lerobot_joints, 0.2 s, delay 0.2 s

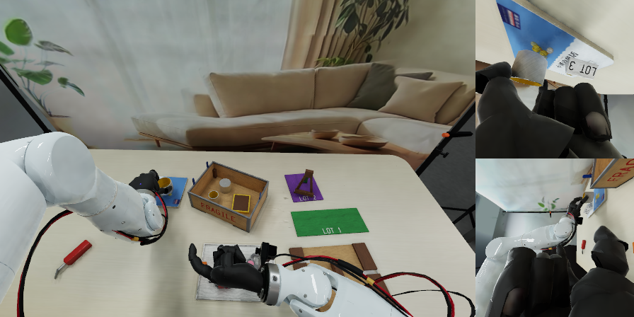R joints -80 -49 30 -101 -150 27 -30, 321 62 179, 75 56 -35, 27 -74 -61, 66, tips -27 -112 202, -23 -192 198, -20 -127 109, -5 -129 101, 11 -125 93. L joints 1 -79 83 -75 -101 -1 65, 584 280 72, 60 -42 -68, 56 83 -2, 51, tips -36 101 193, -34 164 190, -33 122 110, -15 126 104, -3 128 97. Camera 82 -11 704, 72 1 -70, 0 -100 -1
{"right_j1.pos": -80.3, "right_j2.pos": -49.4, "right_j3.pos": 30.2, "right_j4.pos": -101.3, "right_j5.pos": -149.6, "right_j6.pos": 27.4, "right_j7.pos": -29.8, "right_grip.pos": 68, "right_thumb_x.pos": -26.9, "right_thumb_y.pos": -112.0, "right_thumb_z.pos": 202.1, "right_index_x.pos": -23.4, "right_index_y.pos": -191.7, "right_index_z.pos": 197.9, "right_middle_x.pos": -19.7, "right_middle_y.pos": -127.0, "right_middle_z.pos": 109.5, "right_ring_x.pos": -4.9, "right_ring_y.pos": -129.2, "right_ring_z.pos": 101.3, "right_little_x.pos": 11.0, "right_little_y.pos": -124.5, "right_little_z.pos": 92.5, "left_j1.pos": 0.8, "left_j2.pos": -79.3, "left_j3.pos": 83.2, "left_j4.pos": -75.4, "left_j5.pos": -100.7, "left_j6.pos": -1.3, "left_j7.pos": 65.2, "left_grip.pos": 54, "left_thumb_x.pos": -35.7, "left_thumb_y.pos": 101.5, "left_thumb_z.pos": 193.5, "left_index_x.pos": -33.6, "left_index_y.pos": 163.7, "left_index_z.pos": 189.7, "left_middle_x.pos": -33.4, "left_middle_y.pos": 122.1, "left_middle_z.pos": 109.8, "left_ring_x.pos": -14.8, "left_ring_y.pos": 125.9, "left_ring_z.pos": 104.4, "left_little_x.pos": -2.9, "left_little_y.pos": 128.2, "left_little_z.pos": 97.2}

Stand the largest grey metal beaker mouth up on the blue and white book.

{"right_j1.pos": -80.3, "right_j2.pos": -49.4, "right_j3.pos": 30.2, "right_j4.pos": -101.3, "right_j5.pos": -149.6, "right_j6.pos": 27.4, "right_j7.pos": -29.8, "right_grip.pos": 71, "right_thumb_x.pos": -26.6, "right_thumb_y.pos": -112.2, "right_thumb_z.pos": 202.0, "right_index_x.pos": -23.1, "right_index_y.pos": -191.4, "right_index_z.pos": 197.9, "right_middle_x.pos": -19.7, "right_middle_y.pos": -127.1, "right_middle_z.pos": 109.4, "right_ring_x.pos": -5.0, "right_ring_y.pos": -129.3, "right_ring_z.pos": 101.2, "right_little_x.pos": 10.9, "right_little_y.pos": -124.6, "right_little_z.pos": 92.5, "left_j1.pos": 4.4, "left_j2.pos": -79.7, "left_j3.pos": 83.1, "left_j4.pos": -71.2, "left_j5.pos": -100.3, "left_j6.pos": -2.2, "left_j7.pos": 65.8, "left_grip.pos": 35, "left_thumb_x.pos": -36.1, "left_thumb_y.pos": 102.0, "left_thumb_z.pos": 193.4, "left_index_x.pos": -34.0, "left_index_y.pos": 164.1, "left_index_z.pos": 189.9, "left_middle_x.pos": -33.5, "left_middle_y.pos": 122.1, "left_middle_z.pos": 109.8, "left_ring_x.pos": -14.8, "left_ring_y.pos": 125.9, "left_ring_z.pos": 104.4, "left_little_x.pos": -2.9, "left_little_y.pos": 128.2, "left_little_z.pos": 97.2}
